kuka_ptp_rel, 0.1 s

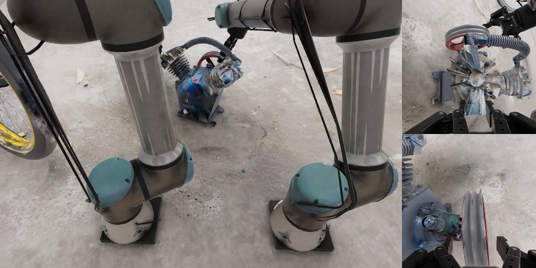R joints -70 -118 -84 -62 113 -228, 655 -35 176, -4 39 -92, 93 -31 -18, 71. L joints -61 -98 -100 -101 52 -120, 512 194 247, -3 -73 -68, -33 -64 70, 35. Camera -338 5 751, 69 4 -72, 4 -100 -2

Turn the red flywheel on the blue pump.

R: PTP_REL {A1 0.05, A2 0.00, A3 0.07, A4 -0.03, A5 -0.09, A6 0.05}
R: GRIP(69.7)
L: GRIP(24.5)
